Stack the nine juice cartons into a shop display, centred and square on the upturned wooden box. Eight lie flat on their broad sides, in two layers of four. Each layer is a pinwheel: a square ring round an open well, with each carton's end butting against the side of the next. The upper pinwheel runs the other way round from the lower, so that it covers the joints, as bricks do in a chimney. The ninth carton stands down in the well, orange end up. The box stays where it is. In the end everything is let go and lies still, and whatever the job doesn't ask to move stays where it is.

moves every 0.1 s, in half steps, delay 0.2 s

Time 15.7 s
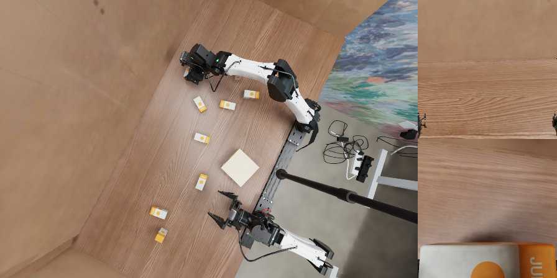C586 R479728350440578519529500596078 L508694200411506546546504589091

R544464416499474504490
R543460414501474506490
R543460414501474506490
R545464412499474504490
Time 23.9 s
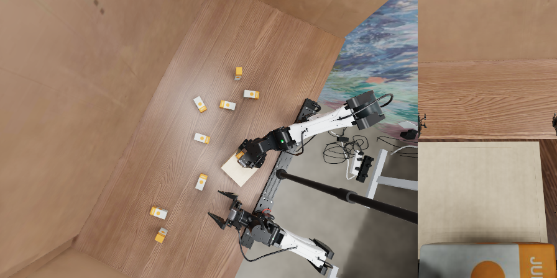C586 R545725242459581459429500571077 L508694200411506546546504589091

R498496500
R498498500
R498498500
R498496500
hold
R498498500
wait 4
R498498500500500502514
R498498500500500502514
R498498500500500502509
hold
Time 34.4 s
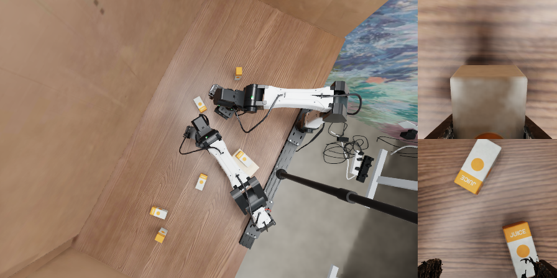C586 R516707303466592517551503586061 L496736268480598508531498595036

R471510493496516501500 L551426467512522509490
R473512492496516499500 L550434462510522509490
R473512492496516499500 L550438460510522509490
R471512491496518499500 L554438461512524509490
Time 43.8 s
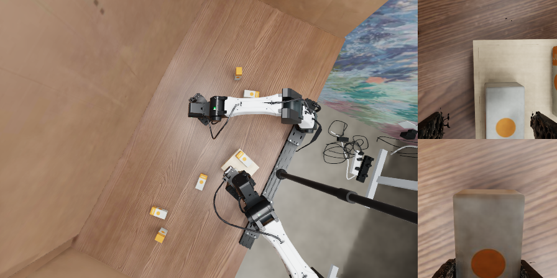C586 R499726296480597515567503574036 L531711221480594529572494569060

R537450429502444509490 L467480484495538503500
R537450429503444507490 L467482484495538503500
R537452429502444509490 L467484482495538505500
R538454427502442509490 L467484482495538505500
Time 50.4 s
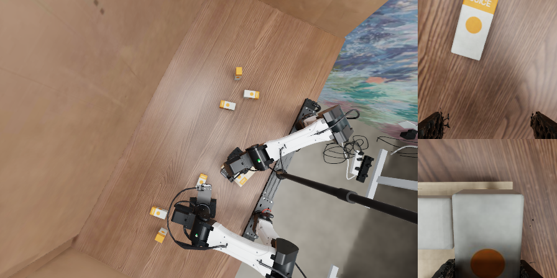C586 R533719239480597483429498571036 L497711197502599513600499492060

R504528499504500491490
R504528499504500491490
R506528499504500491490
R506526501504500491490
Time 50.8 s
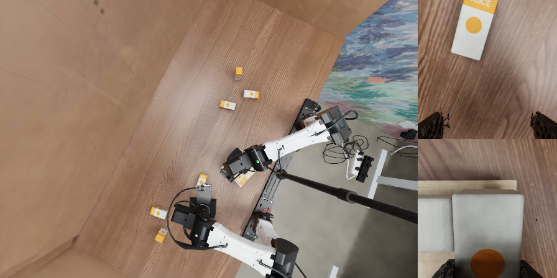C586 R533721238482597483429499571036 L497711197502599513600499492060

R504524501502500492490
R504524501504500493490
R504524501504500493504
R504524501502500492500
R504520501502500492490
R502510500
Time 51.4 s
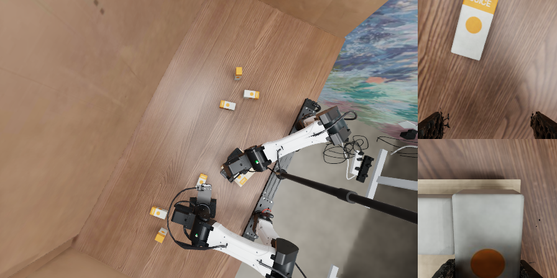C586 R533722238483597484429499570036 L497711197502599513600499493060

hold
R496498499
R496498499
R496498499
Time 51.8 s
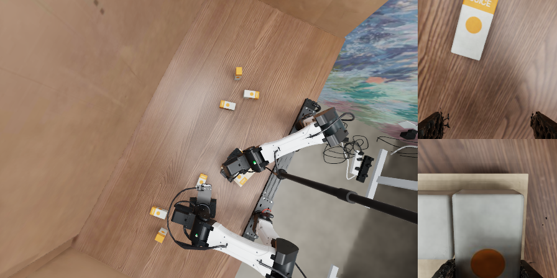C586 R534724238486598485429501570036 L497711197502599513600499493060

R496498499
hold
hold
hold
hold
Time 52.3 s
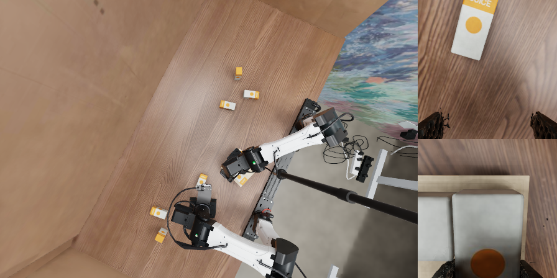C586 R534724238486598485429501570036 L497711197502599513600499493060

R500498500500500502527
R500498500500500502527
R500498502501500502515
hold
hold
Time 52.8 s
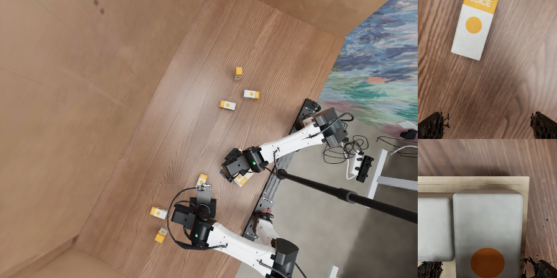C586 R534724238486598484429501570061 L497711197502599513600499493060

hold
R496480501499500506500 L489486514501504506500
R494460501495500511500 L475472527501508513500
R494448501494500515500 L470476532501510515500
R492442498494500517500 L477490529499512514500
R494438499494500517500 L500518516495512503500
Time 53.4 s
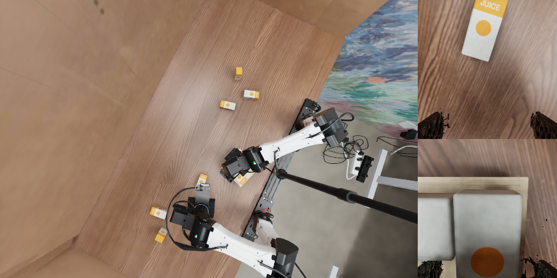C586 R534723238485598484429501570061 L494708199498599514600503492060

R496440501494500517500 L512532509492510498500
R491448531495510513500 L515534506492510498500
R488456561496518507500 L515534506492512498500
R491472564500518502500 L511526505492510500500
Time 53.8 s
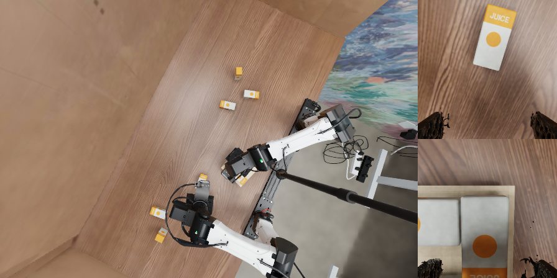C586 R533714238477595480429498570061 L493708202496599514599506488060

R497488575502524499500 L509526504492512500500
R498492578502528499500 L509528506491512502500
R504494563502522499500 L510526502492512500500
R509500568503526495500 L510526502492512500500
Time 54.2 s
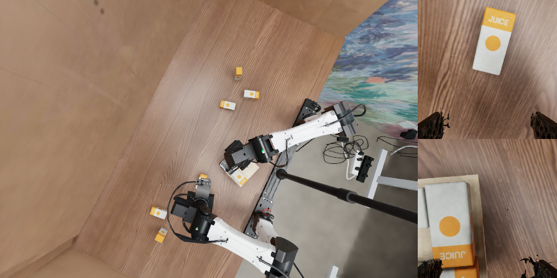C586 R530712247474595482436497577061 L493710203494599513599508485060

R511506575504530493500 L507526504494512501500
R509508593504538493500 L508530508493514503500
R508506596503542495500 L510530509491514502500
R511518593505540489500 L511530507491516502500
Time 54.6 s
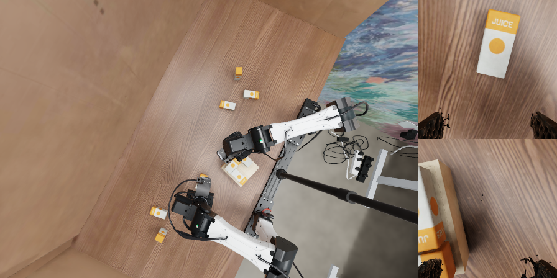C586 R528712258474596486449498586061 L492711204492599513598510482060

R514532590504538484500 L509530504491514502500
R513532567503530486500 L510528502492512500500
R505524567504530491500 L510528502492512500500
R496516571504532493500 L509528504492514500500
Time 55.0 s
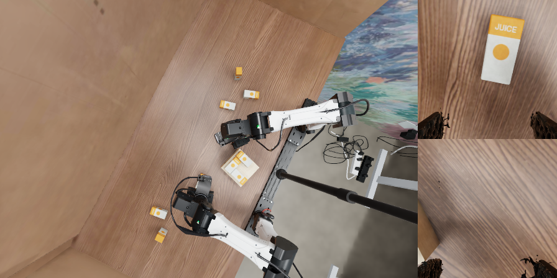C586 R528712270474596491464499593061 L491713206490599512597512478060

R498514559504526493500 L512526503492512500500
R495510567504528493500 L512526503492512500500
R487502573503532497500 L509528504491512502500
R485504591503538497500 L509530506491514502500
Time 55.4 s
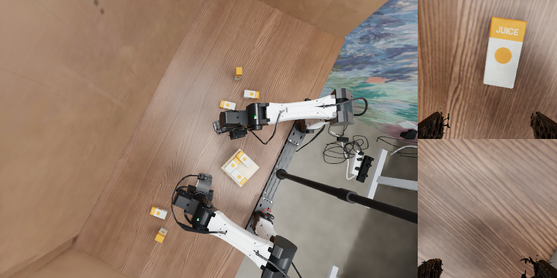C586 R527714279476597495477499597061 L491714207489599511596513475060

R490508594503540495500 L509530504491514502500
R495512593502540492500 L509530504491514502500
R497514592502540492500 L509530504491514502500
R496514594502542492500 L511530505489516502500
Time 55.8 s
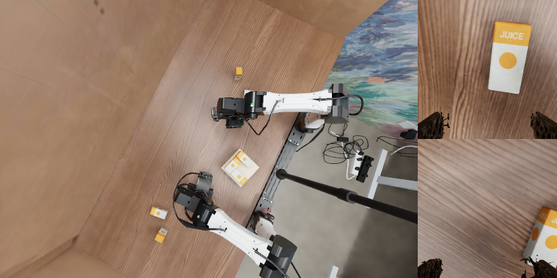C586 R525714292476597499494500600061 L490715209487599511594516471060

R496514594504542491500 L511530505489516502500
R498514588504536493500 L509530506491514502500
R498512578503530495500 L509528504491512502500
R500508562503524495500 L510526502492510500500
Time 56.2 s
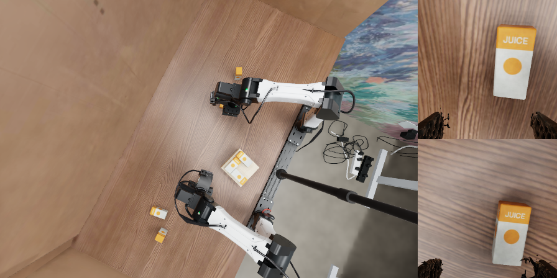C586 R524716306480598503514500599061 L489717210485598510593518466060

R505516532502514492500 L514528495490508498500
R510524511500508490500 L515530489491506496500
R515528499498504489500 L517530488491504494500
R517528496498502489500 L515530487491504494500
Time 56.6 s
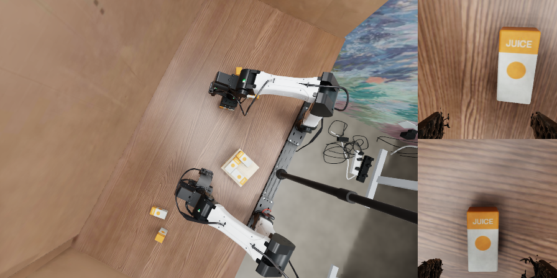C586 R524717313482598505523499597061 L489719211485598509592518464060

R518530494496502489500 L515528487491504494500
R521534490497502487500 L515526487491504494500
R523538489495502485500 L517526488491504494500
R526540488495502485500 L518526486491504494500
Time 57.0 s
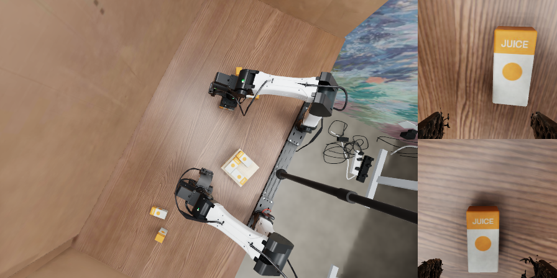C586 R524718313483598505524499597061 L489720211486599508592516464060

R527538488495502486500 L518524486491504494500
R523532489496502489500 L517524488493504494500
R520526492496502489500 L517522488493504496500
R516522493498502491500 L517520488493504496500
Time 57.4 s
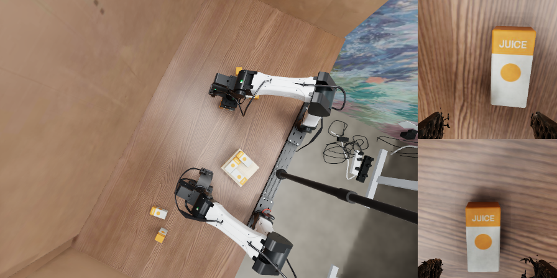C586 R526721313486599504524499597061 L489721211487599507592515464060

R516522493498502491500 L515520487493504496500
R516522493498502491500 L513518489493504496500
R514520493498502491500 L510512492494504499500
R510514494 L505508497
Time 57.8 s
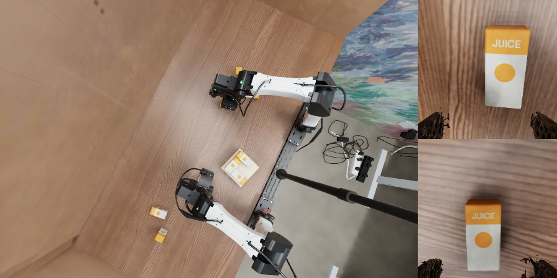C586 R526722312488599504524500597061 L491723209489599506592512463060

R505508495 L502504499
hold
hold
hold
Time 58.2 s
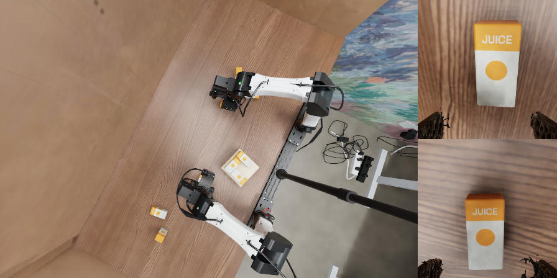C586 R527723312490599503525500597061 L491724208489599504592511462060

hold
L501516502501496494500
L503534503503494488500
L505548503500494484500
L507548506500494484500
L505538505501494488500
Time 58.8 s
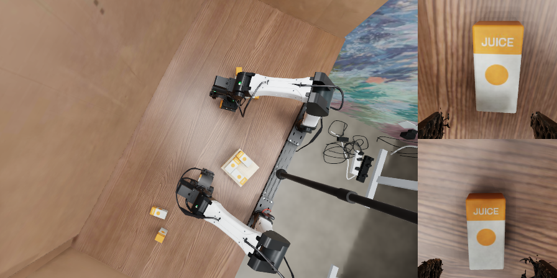C586 R527724311490599503525500597061 L492728208493600502592507462060

L501528506502494492500
L501522506503494495500
L503522507503494495500
L505520505502494492500
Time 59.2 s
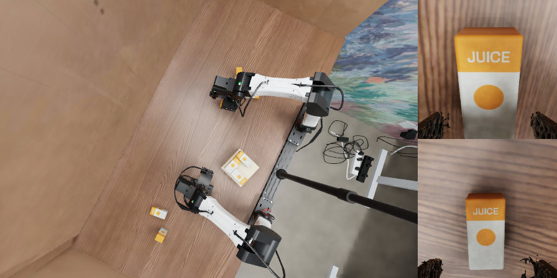C586 R527724312490599503525500597061 L492734208497600500593503462060

L505518505502496492500
L501516504501496494500
L499514504500498498500
L497510503
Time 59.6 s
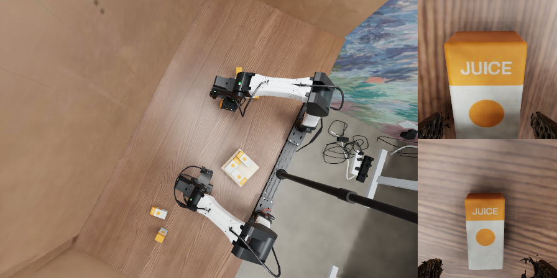C586 R527724312490599503525499597061 L492737208500600499593500462060

L500506502
L502504500
hold
hold
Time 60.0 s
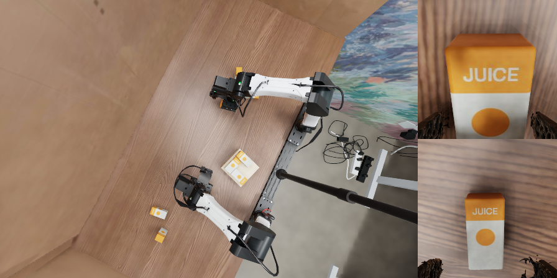C586 R527724312490599503525499597061 L492739208500600499593500462060

hold
hold
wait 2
L500500502500498498467
L500500502500500498467
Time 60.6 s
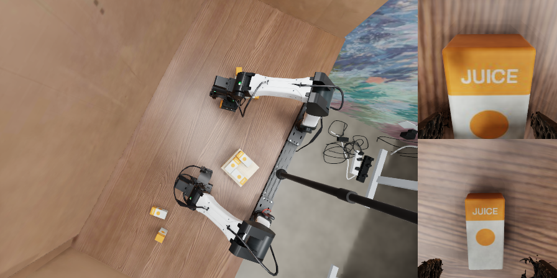C586 R527724312490599503525499597061 L492739208500600499593499463060

L500498502500500498485
L498496501502500500492
L497498503502500500492
L498498501502500500492
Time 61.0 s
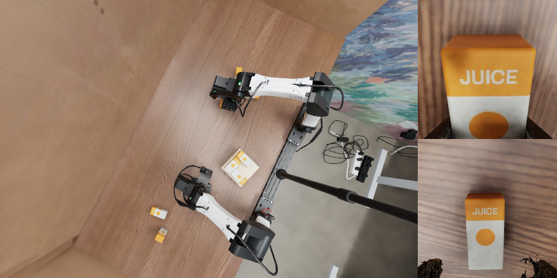C586 R527724312490599503525499597061 L492739208501600499593499463037

L492478506505500505490
L486462509507500512490
L481450512508500516490
L476438513512500519490
L481406526514506520490
L489380538514512518490
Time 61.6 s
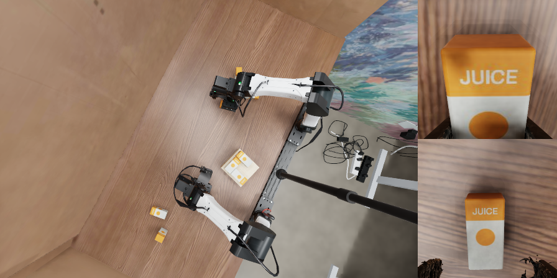C586 R527724312490599503525499597061 L492738209499600500593501463036

L508380537514516518490
L525394533513518515490
L555420519508520508490
L567438514507520506490
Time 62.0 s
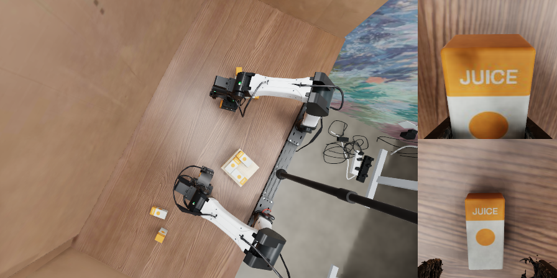C586 R527724312490599503525499597061 L493724211496600505592506461036

L549458510505516505490
L556464507503514503490
L562464508503514503490
L575456512505516505490
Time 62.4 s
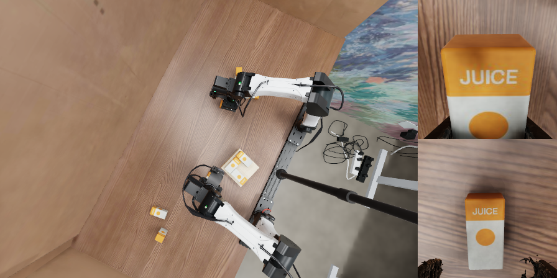C586 R527724312490599503525499597061 L502715214496600508589508454036

L576452516508516508490
L579460514507516506490
L581468513507514504490
L582474511505514503490
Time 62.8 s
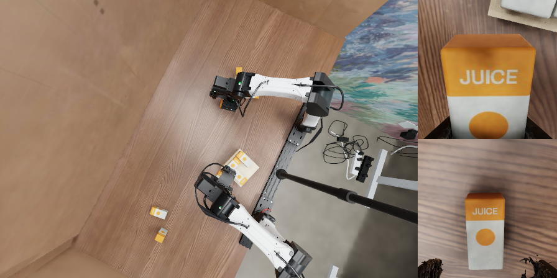C586 R527724312490599503525499597061 L512710216495599510584510446036

L582476511505512503490
L578482508505512505490
L577488506504510507490
L574494509504510507490
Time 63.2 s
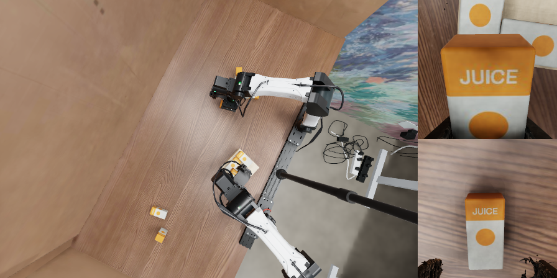C586 R527724312490599503525499597061 L527705220496599514577512438036

L571496513506508508490
L570506510506508508490
L564512507506506508490
L540508503504502507490
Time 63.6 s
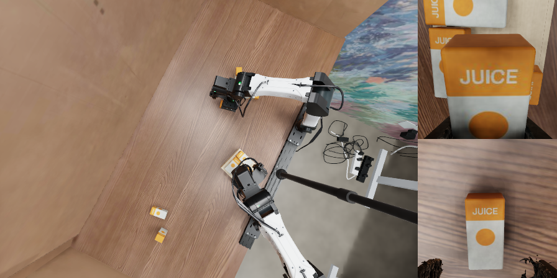C586 R527724312490599503525499597061 L541705223497598517571514431036

L529512501504498507490
L524514504504500507490
L525516500504500507490
L520514501504500507490
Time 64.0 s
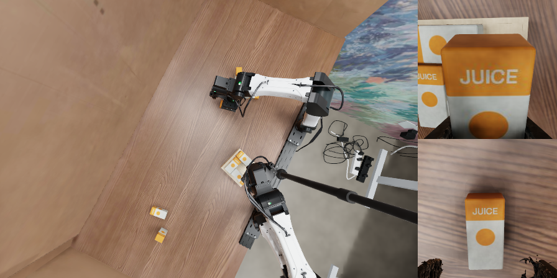C586 R527724312490599503525499597061 L548708225498598518568515429036

L509508498504498507490
L497506495501496506490
L489508495499496506490
L487512495497496505490
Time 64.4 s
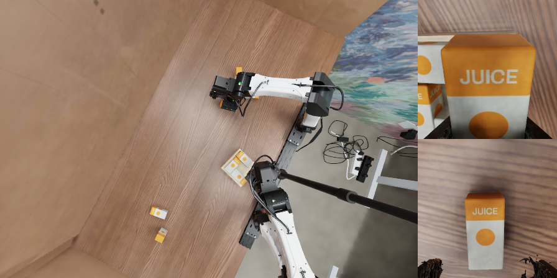C586 R527724312490599503525499597061 L552710225498598519568515428036

L485518494495496505490
L485520492495496505490
L485516492495496505490
L487510493497498505490
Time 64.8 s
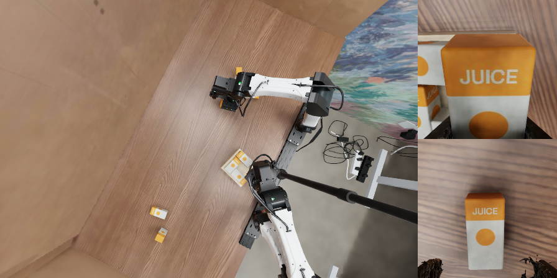C586 R527724312490599503525499597061 L552712226498599517568513428036

L487506493499498506490
L489504493501500506490
L489504495501500506490
L491504496501500506490
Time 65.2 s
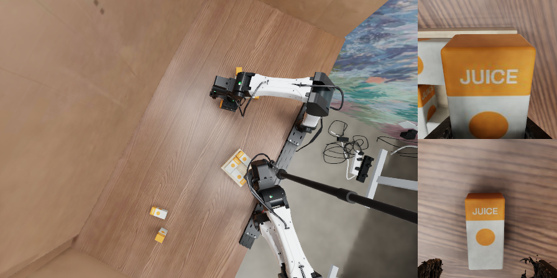C586 R527724312490599503525499597061 L551713225499599515569512429036

L491502496501500506490
L493500496
L496498499
L498496500
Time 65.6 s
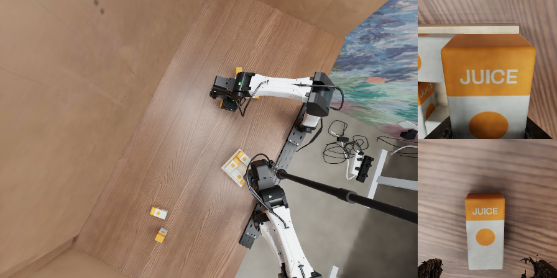C586 R527724312490599503525499597061 L550714224497599514570512429036

hold
hold
hold
hold
